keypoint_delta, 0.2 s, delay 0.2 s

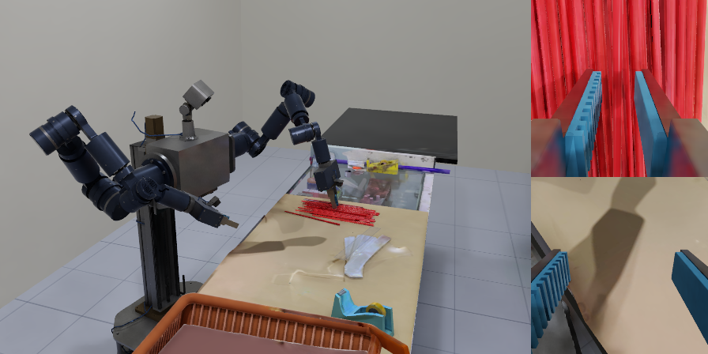R -113 663 1408, 71 55 45, 53 -1 -84, 54. L 274 757 1766, 27 95 -12, -42 0 -91, 17. Base. Head 24 43. Camera 799, 0 34 94, 100 0 0

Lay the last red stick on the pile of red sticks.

R500500500498500503502500496 L482467490498499494503500504 B500500500
